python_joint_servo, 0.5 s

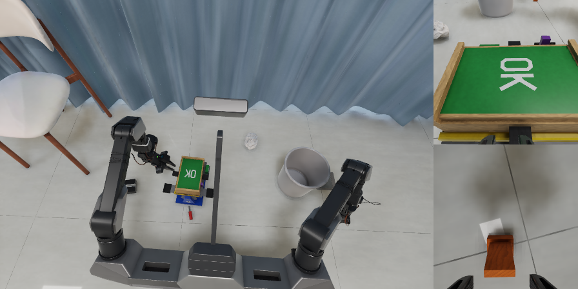R joints -44 154 -69 -13 18 -28, 130 -596 105, -17 3 -98, -24 -97 1, 44. L joints 0 134 -71 -5 -40 94, 339 223 188, -3 -64 -76, -100 5 -1, 19. Camera -122 -13 1284, 49 1 -87, 6 -100 2
right.servo_j([-0.774, 2.692, -1.197, -0.228, 0.317, -0.486])
right.gripper.move(0.044)
left.servo_j([0.002, 2.333, -1.248, -0.094, -0.699, 1.644])
left.gripper.move(0.019)

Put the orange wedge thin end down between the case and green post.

right.servo_j([-0.745, 2.795, -1.270, -0.259, 0.304, -0.452])
right.gripper.move(0.055)
left.gripper.move(0.020)
